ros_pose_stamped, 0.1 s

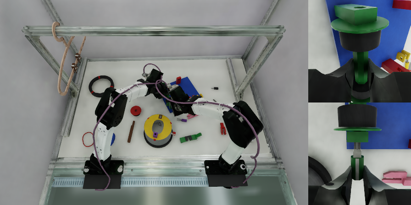R 311 -79 56, 51 21 -84, 38 -92 0, 20. L 429 -29 54, 46 -38 -80, 32 -77 55, 22. Camera -167 16 969, 51 3 -86, -1 -100 -4
right_pose: {position: {x: 0.3110, y: -0.0793, z: 0.0557}, orientation: {x: -0.940, y: -0.186, z: -0.281, w: 0.057}}
right_gripper: {position: 0.0198}
left_pose: {position: {x: 0.4293, y: -0.0289, z: 0.0537}, orientation: {x: 0.923, y: 0.225, z: 0.188, w: 0.251}}
left_gripper: {position: 0.0219}

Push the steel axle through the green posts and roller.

right_pose: {position: {x: 0.3198, y: -0.0754, z: 0.0576}, orientation: {x: -0.938, y: -0.192, z: -0.283, w: 0.056}}
right_gripper: {position: 0.0058}
left_pose: {position: {x: 0.4292, y: -0.0290, z: 0.0537}, orientation: {x: 0.923, y: 0.225, z: 0.188, w: 0.250}}
left_gripper: {position: 0.0086}
